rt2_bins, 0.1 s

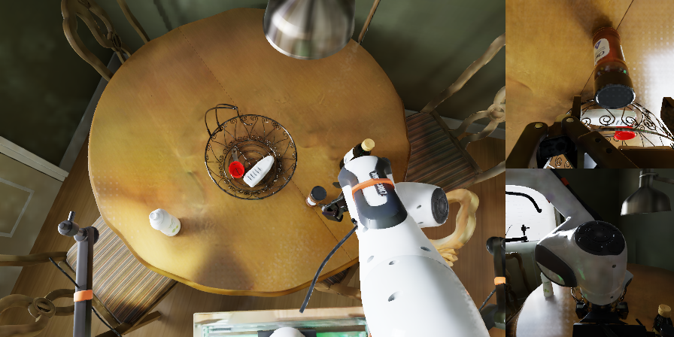R 431 -134 155, 29 37 -88, -80 61 0, 75. Camera 220 91 1004, 33 0 -94, -2 -100 0

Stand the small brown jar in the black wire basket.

0 131 131 120 129 128 127 23
